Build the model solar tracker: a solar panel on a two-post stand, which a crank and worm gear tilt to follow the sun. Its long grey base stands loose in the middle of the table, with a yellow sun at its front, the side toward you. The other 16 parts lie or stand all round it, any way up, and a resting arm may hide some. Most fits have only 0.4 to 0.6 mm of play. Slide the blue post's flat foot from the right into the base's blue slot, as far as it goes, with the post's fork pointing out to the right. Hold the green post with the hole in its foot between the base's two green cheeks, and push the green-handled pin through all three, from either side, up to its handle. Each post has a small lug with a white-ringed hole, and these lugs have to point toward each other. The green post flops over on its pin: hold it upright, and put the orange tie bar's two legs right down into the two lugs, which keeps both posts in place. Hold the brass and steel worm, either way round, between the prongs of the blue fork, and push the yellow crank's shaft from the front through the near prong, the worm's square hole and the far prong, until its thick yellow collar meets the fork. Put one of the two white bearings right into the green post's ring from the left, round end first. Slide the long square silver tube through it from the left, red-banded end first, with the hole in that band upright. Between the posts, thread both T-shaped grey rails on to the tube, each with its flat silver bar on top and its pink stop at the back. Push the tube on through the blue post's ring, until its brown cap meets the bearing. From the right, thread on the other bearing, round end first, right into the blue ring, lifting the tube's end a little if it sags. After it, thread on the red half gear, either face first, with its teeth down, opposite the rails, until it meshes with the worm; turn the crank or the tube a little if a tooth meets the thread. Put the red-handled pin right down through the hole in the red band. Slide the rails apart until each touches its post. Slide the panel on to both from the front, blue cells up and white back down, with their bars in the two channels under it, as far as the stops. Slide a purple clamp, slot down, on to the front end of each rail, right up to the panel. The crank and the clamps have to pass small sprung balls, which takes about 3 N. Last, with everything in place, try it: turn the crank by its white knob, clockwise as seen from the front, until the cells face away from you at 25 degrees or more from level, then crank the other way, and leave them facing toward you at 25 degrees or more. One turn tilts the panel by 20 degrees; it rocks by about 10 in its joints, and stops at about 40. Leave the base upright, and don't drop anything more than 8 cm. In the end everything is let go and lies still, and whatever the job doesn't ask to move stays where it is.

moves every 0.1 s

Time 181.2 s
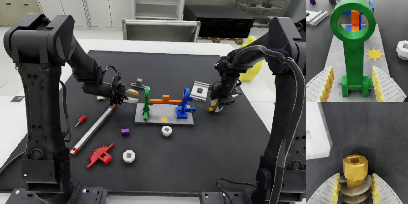C541 R579630390497600508530508405027 L490607380596527501501502400036

R500500499500500500474
R500500499500500500474
R500500499500500500474
R500494499
R500488499
R500477500
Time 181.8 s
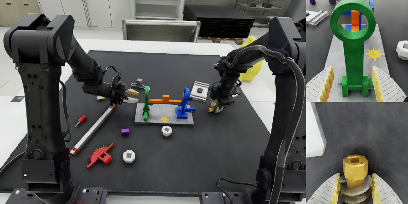C541 R579630388497600505530506405027 L490607380596527501501502400036

R501466503
R501466509505500500490
R501470514507500500490
R501477512507500500490
